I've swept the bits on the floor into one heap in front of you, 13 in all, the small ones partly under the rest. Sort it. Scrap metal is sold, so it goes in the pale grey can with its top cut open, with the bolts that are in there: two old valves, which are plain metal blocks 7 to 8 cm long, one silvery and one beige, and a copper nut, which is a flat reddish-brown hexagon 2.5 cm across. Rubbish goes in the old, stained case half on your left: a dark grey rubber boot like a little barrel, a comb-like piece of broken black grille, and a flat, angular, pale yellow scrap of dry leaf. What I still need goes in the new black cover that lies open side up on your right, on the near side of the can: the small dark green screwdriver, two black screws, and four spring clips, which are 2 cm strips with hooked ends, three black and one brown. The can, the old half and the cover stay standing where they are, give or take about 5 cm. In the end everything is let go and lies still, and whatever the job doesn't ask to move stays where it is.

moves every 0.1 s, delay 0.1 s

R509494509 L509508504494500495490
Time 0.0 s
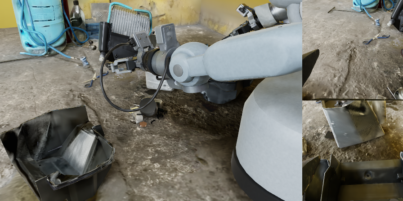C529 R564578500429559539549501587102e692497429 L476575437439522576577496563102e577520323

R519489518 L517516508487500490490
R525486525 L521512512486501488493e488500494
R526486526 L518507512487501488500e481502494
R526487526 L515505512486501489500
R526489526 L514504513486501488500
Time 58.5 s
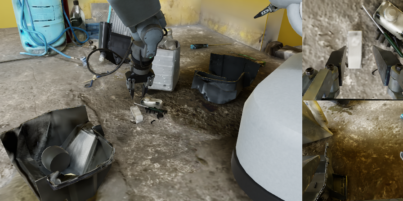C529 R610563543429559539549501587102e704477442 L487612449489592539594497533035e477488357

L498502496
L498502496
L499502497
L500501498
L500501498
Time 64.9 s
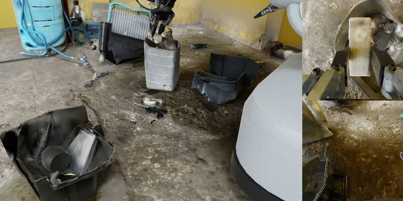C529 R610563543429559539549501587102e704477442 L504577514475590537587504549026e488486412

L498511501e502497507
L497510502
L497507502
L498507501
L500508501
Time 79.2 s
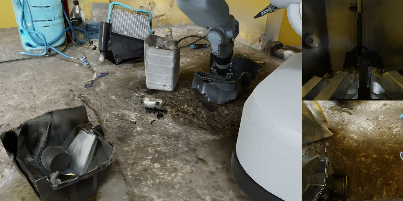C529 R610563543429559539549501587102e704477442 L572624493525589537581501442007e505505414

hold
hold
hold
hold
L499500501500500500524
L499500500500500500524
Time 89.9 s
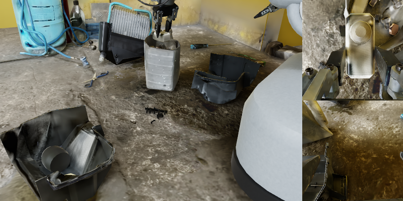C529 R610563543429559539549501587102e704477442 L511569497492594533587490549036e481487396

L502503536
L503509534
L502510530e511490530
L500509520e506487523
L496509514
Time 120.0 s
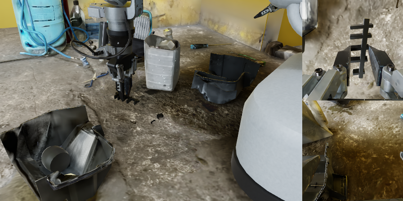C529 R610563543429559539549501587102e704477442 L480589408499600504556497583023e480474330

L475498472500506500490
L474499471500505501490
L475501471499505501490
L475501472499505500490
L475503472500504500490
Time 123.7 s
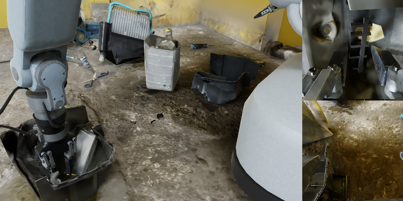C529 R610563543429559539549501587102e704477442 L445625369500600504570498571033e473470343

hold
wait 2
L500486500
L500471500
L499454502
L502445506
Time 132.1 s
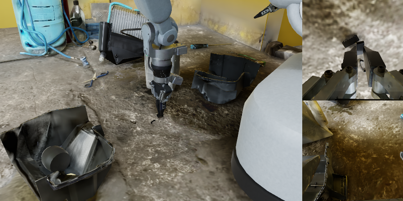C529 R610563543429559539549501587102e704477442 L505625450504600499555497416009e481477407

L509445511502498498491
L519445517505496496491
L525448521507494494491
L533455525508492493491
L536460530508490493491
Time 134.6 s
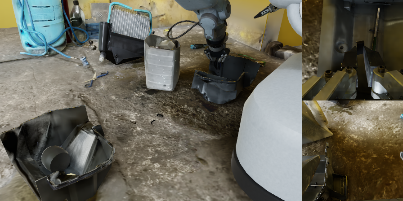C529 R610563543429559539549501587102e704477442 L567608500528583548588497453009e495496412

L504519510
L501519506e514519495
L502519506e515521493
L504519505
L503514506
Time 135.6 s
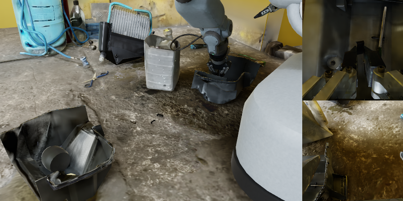C529 R610563543429559539549501587102e704477442 L571621505528583548588497453009e507508413

L499508502
L500507502
L500504501
hold
hold
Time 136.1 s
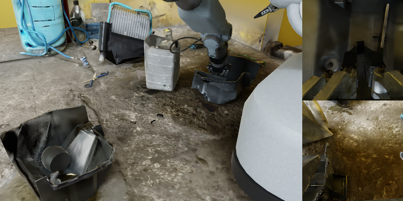C529 R610563543429559539549501587102e704477442 L571623506528583548589497454009e510513410

hold
hold
L500500500500500500514
L500500500500500500512
L500500500500500500510
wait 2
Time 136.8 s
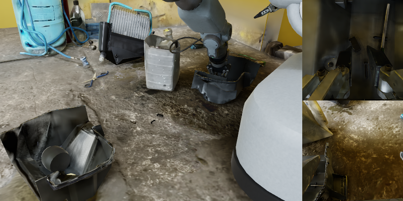C529 R610563543429559539549501587102e704477442 L571623506528583548589497454020e510512410

hold
hold
L498487498
L497473495
L491456490
L487448485
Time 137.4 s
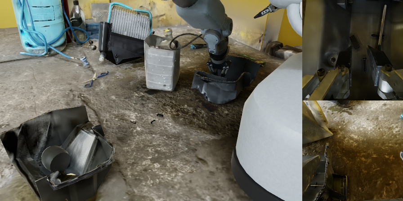C529 R610563543429559539549501587102e704477442 L569615503527584547589497454020e505511405

L480449479499492499500
L477453476497484498500
L481464476497483497500
L484474478497484497500e486496475
L482482478497483497500e488494481
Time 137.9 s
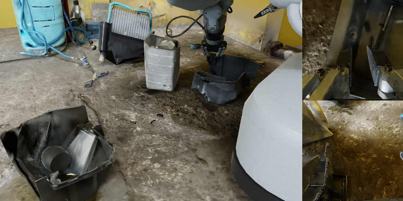C529 R610563543429559539549501587102e704477442 L558598492518586548596494474020e494508392

L477484480497483499500
L475489479496482498500
L478492479496481498500e494498483
L477496479496481498500e492494488
L477497481496482499500
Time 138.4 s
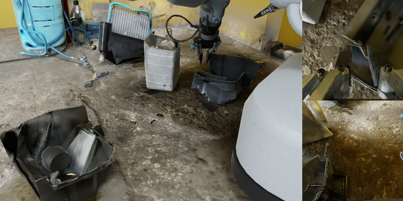C529 R610563543429559539549501587102e704477442 L546592480504589545599490511020e490507381

L475500481496481499500
L477501481496481498500e497499489
L477504480496481498500e496498490
L474504481496481499500
L475507481495481499500
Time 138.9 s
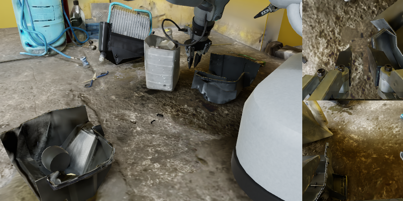C529 R610563543429559539549501587102e704477442 L534593470492593537589491544020e489507376

L476508481495481498500
L475511481495481498500
L472513479495480499500
L473516479496481499500
L474517479496482499500
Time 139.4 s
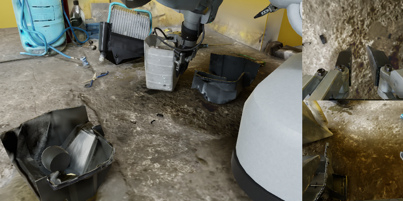C529 R610563543429559539549501587102e704477442 L523598462484595525570493572020e491509370

L473520479495483499500
L475520481496484499500
L483514487497490499500
L488514489498493499500
L489514492499494500500
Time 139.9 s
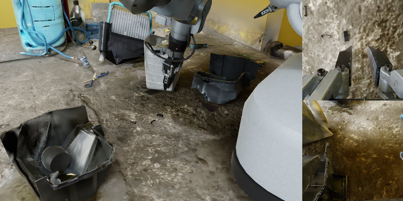C529 R610563543429559539549501587102e704477442 L514606455481597516553496585020e493511366

L488516490498493500500
L490512492498495500500
L493510495499497500500
L497510497
L498509497e497497502
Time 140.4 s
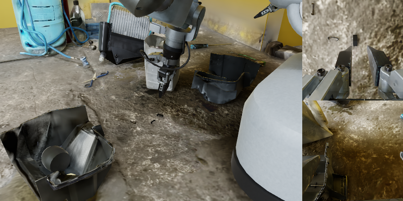C529 R610563543429559539549501587102e704477442 L510612452480597513547497588020e493512366

L498508497e497497503
L497507498
L496507498
L497506498
L499504498
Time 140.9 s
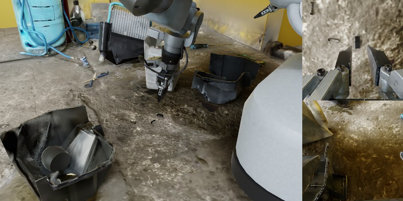C529 R610563543429559539549501587102e704477442 L509615452480597513546497589020e493511366

L501502498
L501501499
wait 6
L501512500496500493500
L502522500493500487500
L492518502495499491500
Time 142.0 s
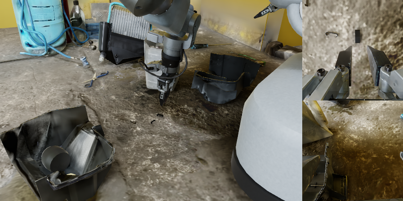C529 R610563543429559539549501587102e704477442 L511620451491599508547497588020e494512368

L490514502497499496500
L496514501498499497500
L498512502499499497500
L497510500
L498508500499500498500
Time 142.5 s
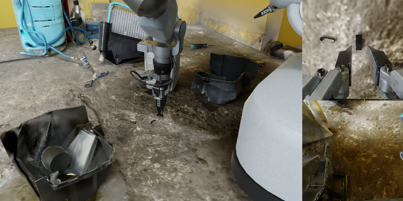C529 R610563543429559539549501587102e704477442 L509626452496600505546498589020e495513373

L500507500
L499507500499500498500
L499507500
L499507500
L499504500
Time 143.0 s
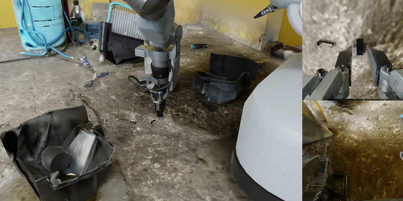C529 R610563543429559539549501587102e704477442 L508630452499600504546497589020e496514374

hold
hold
hold
L501500499500500500480
L501500499500500500480
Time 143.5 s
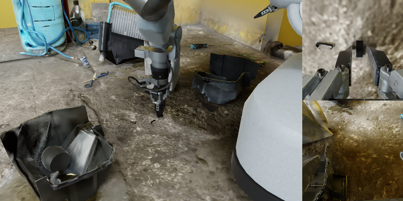C529 R610563543429559539549501587102e704477442 L509630452499600504546497589013e496514375

L500500499500500500488
L500500500500500500493
L500500500500500500493
L500500500500500500493
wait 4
L500486500
L501471501
L504454509502504500493
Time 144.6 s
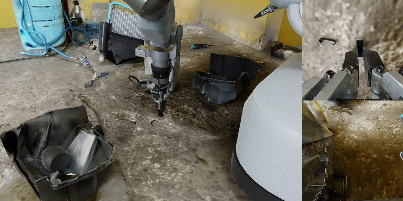C529 R610563543429559539549501587102e704477442 L509626450499600502546499589007e494512373

L509444516504508501493
L516447519506513501493
L520454520507517501493
L520464519506519502493
L521469519506520502493
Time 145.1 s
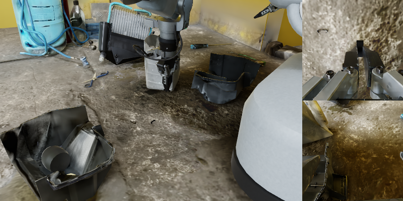C529 R610563543429559539549501587102e704477442 L516604457498599510565493575007e489507371

L522474519506520502493
L523477519507520502493
L524481519506519502493
L524484519506519501493e489483519
L524486520506520501493e487480523
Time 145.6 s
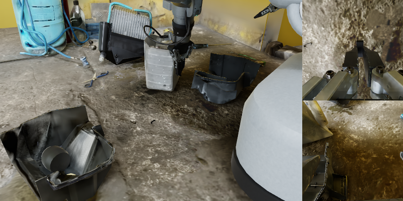C529 R610563543429559539549501587102e704477442 L527594465501598522587488548007e486503376

L519488518506520503493
L522490519506519503493
L524492518505519502493e493482526
L525494519505519502493e492478531
L520496520506519503493
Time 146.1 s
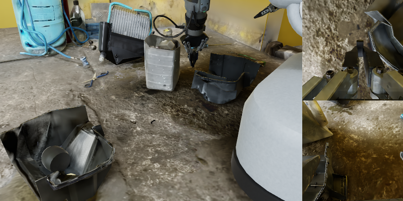C529 R610563543429559539549501587102e704477442 L538590475506595531598489515007e483495387

L522501519505519503493
L523503519505519503493e501482532
L525505521505518502493e502479537
L521508521506518503493
L520513520505517503493
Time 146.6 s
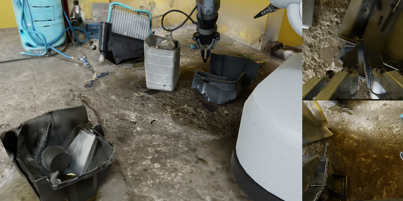C529 R610563543429559539549501587102e704477442 L551591485515592537598492480007e484489402

L521516519504516503493e513489534
L519520520504514502493e515491534
L516523519504513503493
L512528515503509503493
L514530513502505501493
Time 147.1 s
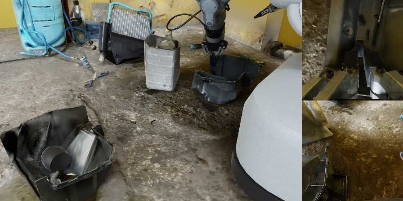C529 R610563543429559539549501587102e704477442 L561601495521589539590498456007e492488415

L511534509
L508533508
L504522505e514519499
L502518504
L502518505
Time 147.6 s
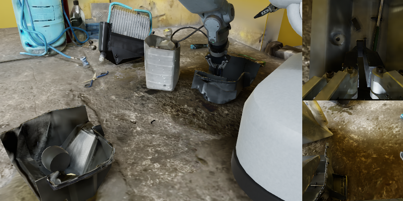C529 R610563543429559539549501587102e704477442 L566614498522589540589499454007e501497418

L502519503
L503515502
L501511502
L500509502
L500508502
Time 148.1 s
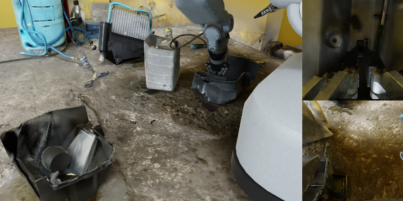C529 R610563543429559539549501587102e704477442 L566622498522589539589498454007e505505414

L500507501
L501507501
L501507502
L501506501
L500502501
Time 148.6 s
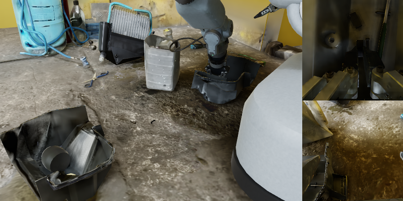C529 R610563543429559539549501587102e704477442 L567625498522589539589498454007e508509412

hold
L499499502
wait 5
L500500500500500500514
L500500500500500500514
L500500500500500500512
hold
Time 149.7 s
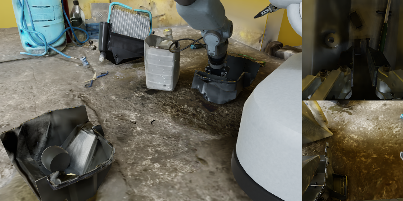C529 R610563543429559539549501587102e704477442 L567625499522589539589498455019e508509412

hold
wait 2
L500485500
L500471500
L497454497
L494446490
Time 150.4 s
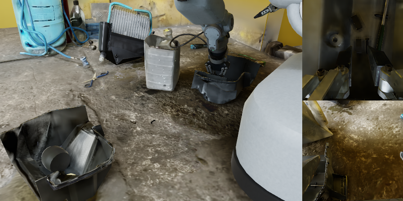C529 R610563543429559539549501587102e704477442 L566616498521590539589498455020e502505410

L486446482500501500500
L482449478500502500500
L479462477499502500500e466464489
L480473479499503500500e471462495
L477482479499504502500
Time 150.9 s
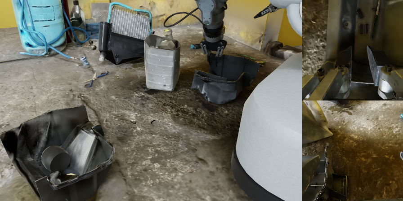C529 R610563543429559539549501587102e704477442 L556595488522590537588498453020e487493402

L474488475498503502500
L474493474497502502500
L473496475497502502500e482465495
L473499475497503501500e484462499
L470501476498504502500
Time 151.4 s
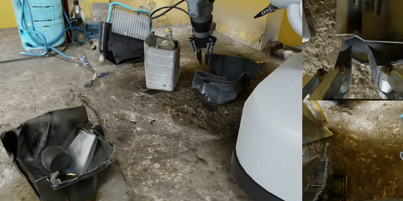C529 R610563543429559539549501587102e704477442 L543591477522592532586497449020e478479398

L469505475497503503500
L472507475497503502500e491473497
L472508476497503502500e493471502
L469509475497503503500
L470511477497503502500
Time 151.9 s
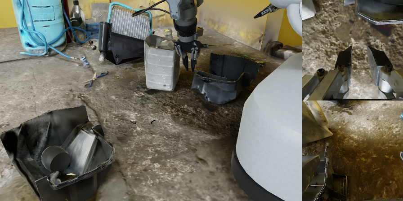C529 R610563543429559539549501587102e704477442 L529594466520594527583498444020e473467396

L470513477497502502500e497483499
L470514478497502502500e498484502
L471515477497502502500
L471516478497502502500
L471517478497502502500
